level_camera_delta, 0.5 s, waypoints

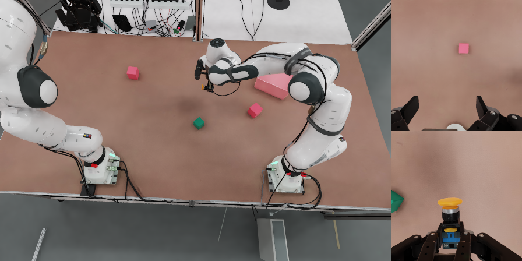R 108 1057 734, -2 100 -1, 18 1 98, 29. L -466 660 817, -2 100 5, 100 3 -8, 89. Camera 1199, 2 92 39, 100 -2 0

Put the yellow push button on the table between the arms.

R437594488501482498471
